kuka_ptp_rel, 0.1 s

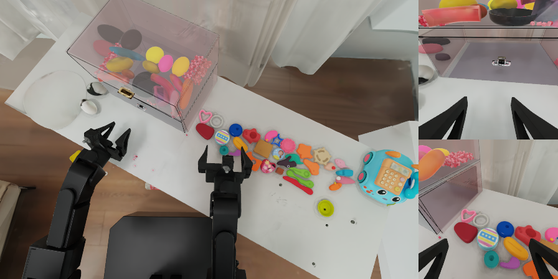R joints 1 5 -2 -113 -4 -1 42, 449 -236 119, 94 -2 -35, -2 -100 1, 99. L joints 11 -4 -11 92 6 -11 -29, 521 98 78, 89 -34 -30, -36 -93 -3, 54. Camera 339 -188 686, 24 0 -97, 2 -100 1

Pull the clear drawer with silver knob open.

L: PTP_REL {A1 1.15, A2 0.41, A3 -0.40, A4 -1.69, A5 -0.09, A6 0.05, A7 0.56}
L: GRIP(55.4)
